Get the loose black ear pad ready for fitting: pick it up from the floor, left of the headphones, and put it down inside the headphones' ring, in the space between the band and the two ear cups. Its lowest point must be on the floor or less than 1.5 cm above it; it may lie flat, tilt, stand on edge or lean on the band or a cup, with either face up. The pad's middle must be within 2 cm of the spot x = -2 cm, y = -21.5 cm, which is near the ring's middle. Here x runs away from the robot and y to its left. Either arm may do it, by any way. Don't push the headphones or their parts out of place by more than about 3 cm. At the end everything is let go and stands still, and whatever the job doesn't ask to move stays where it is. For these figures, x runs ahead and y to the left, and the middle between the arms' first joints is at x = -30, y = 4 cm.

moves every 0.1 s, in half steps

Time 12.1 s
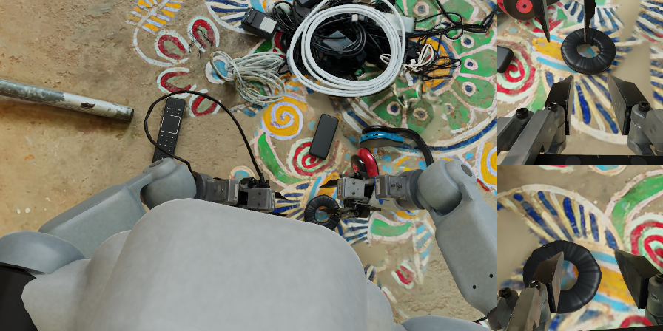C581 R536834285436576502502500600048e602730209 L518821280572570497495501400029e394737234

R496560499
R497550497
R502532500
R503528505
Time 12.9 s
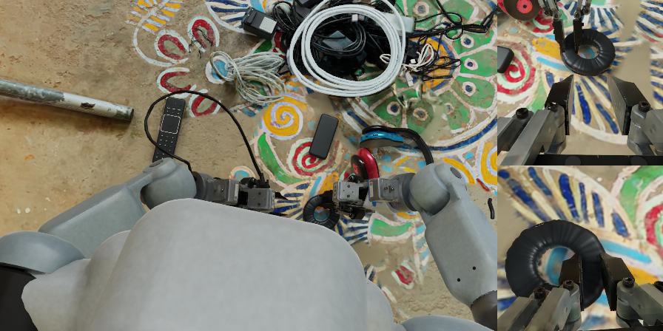C581 R535845285436577501503500600016e597734213 L518821280572570497495501400029e394737234

R500500500500500500494
R500500500500500500494
R500500500500500500494
R500478500500500500504
R500456500
R500438500
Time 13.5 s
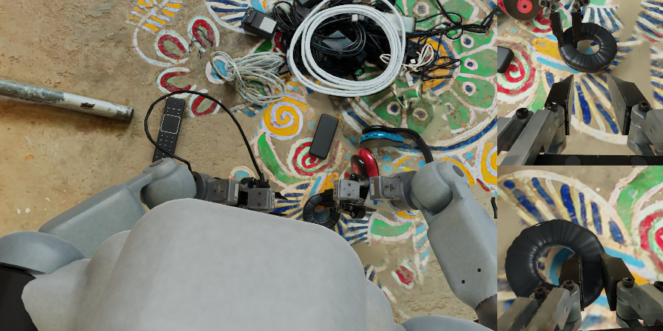C581 R535839285436577501503501600016e599732211 L518821280572570497495501400029e394737234

R500432500
R500456500
R500484500
R501498496
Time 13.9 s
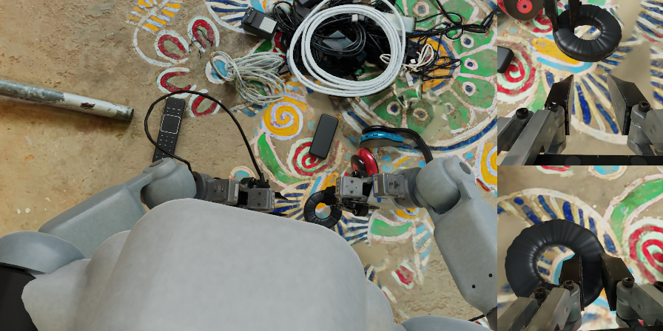C581 R535832286436577501502500600016e602729209 L518821280572570497495501400029e394737234

R501500496
hold
hold
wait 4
R521480511500500500506
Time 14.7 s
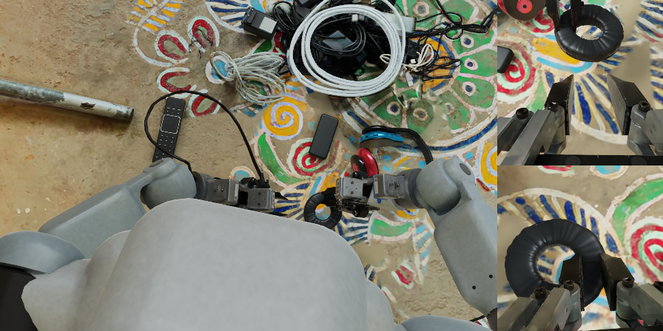C581 R535832285436577501502501600016e603729209 L518821280572570497495501400029e394737235

R542460521
R578448543 L525500500
R596446555 L550500502
R614456563 L587500503
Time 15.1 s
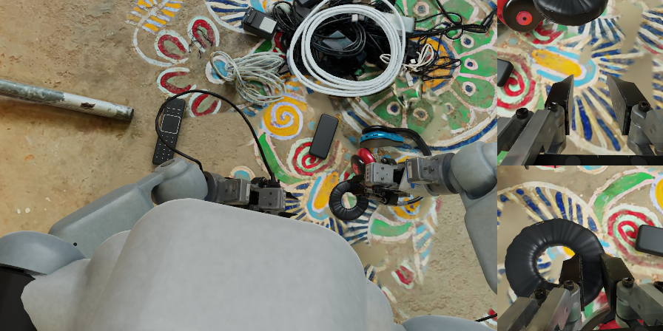C581 R550822291435576500502501600016e608724212 L525821280572570497495501400029e400740236

R616466562 L609506506
R618486564 L623506507
R619502566 L619510508
R598546554e493504580 L617518508
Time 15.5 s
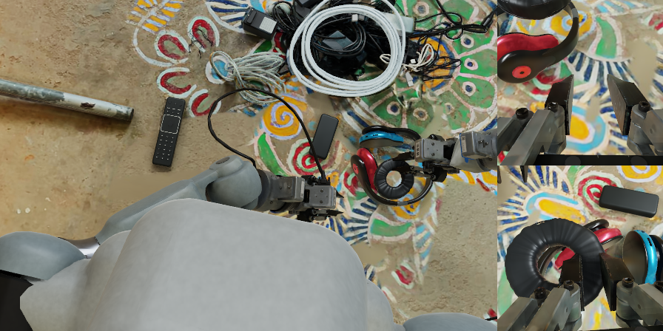C581 R573821303436577501502500600016e609723223 L550821281572569497495501400029e419748240

R575580546e477514592 L617522508498500500500
R542596519 L614534511
R519588510 L609544515e603506553
R507566502 L575546511e572500552
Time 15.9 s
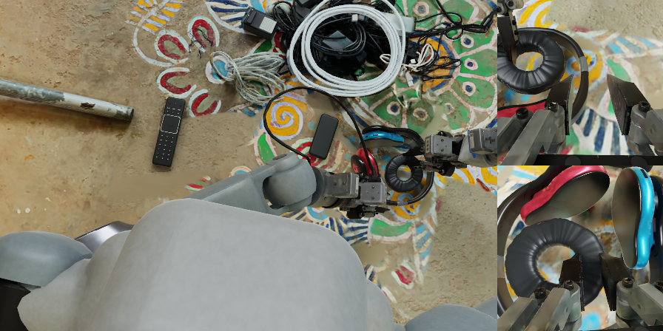C581 R580837306436577501502500600016e603727238 L574826283573568496495500400029e439751247

R502546501 L543544508
R503530503 L512532505
R499522504 L502514501
R499510504 L499506502e493498522
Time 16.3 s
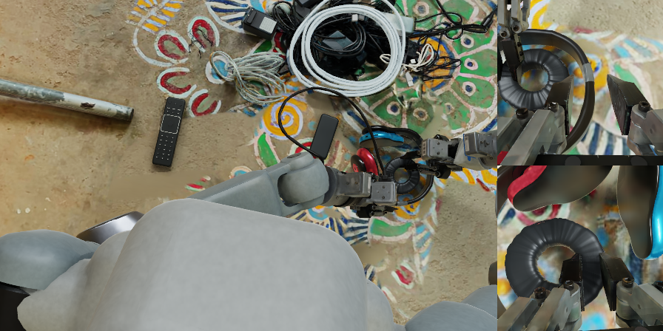C581 R580843306436577501503501600016e599729243 L578830284573569496495500400029e444751251

R499502504 L499504502e493498522
R499500504 L495506503
R499500504 L494506501
R499500504 L498504499
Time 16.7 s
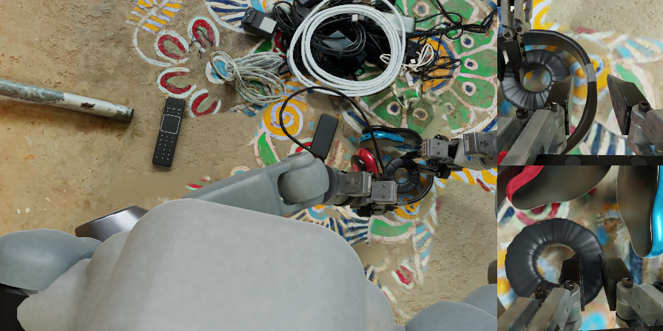C581 R580843306436577501503501600015e599729243 L577830284572569496494500400029e444750253

R499500504 L498504499
hold
hold
hold
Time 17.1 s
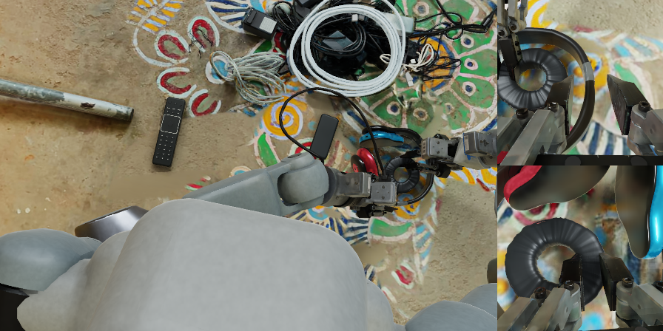C581 R580843307436577501503500600015e598729244 L577831284572569496494500400029e443750253

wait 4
L500518500500506500500
L502532500500512502500
L500530502500510502500
L502522501e506494532
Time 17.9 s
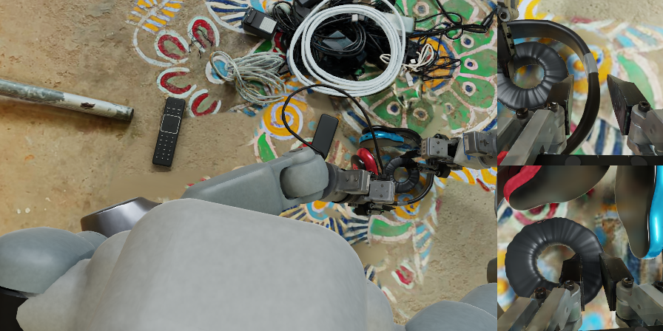C581 R580843307436577501503500600015e598729244 L577835284572569492489500401029e446750257

L500524498e503494528
L498524499
L498514499500500502494
L502502500500500500494
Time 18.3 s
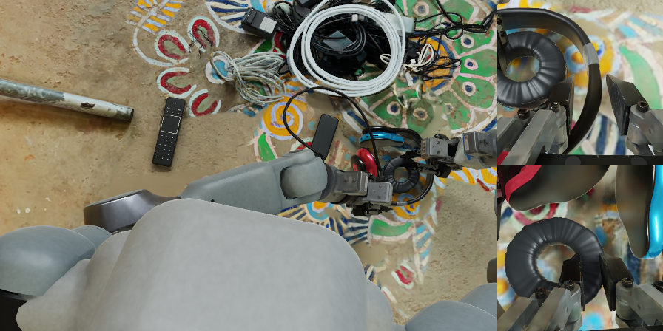C581 R580843307436577501503500600015e598729244 L577839284571570492489500401026e446749260

L504496499500500498488
L504496499500500498488
L504498499500500500488
L501498498500500500490
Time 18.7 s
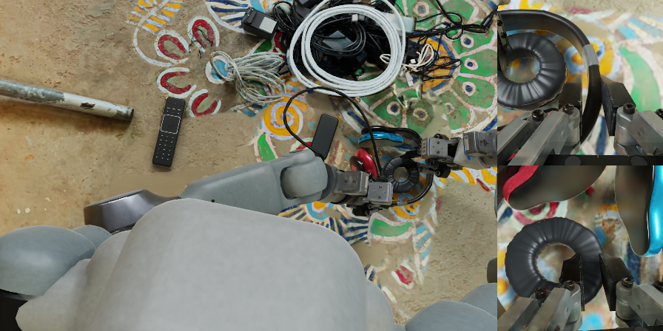C581 R580843307436577501503500600015e598729244 L577839284571570492489500401015e446749260

L502498500500500500492
L502498500500500500492
L502498500500500500495
L500500500500500500504
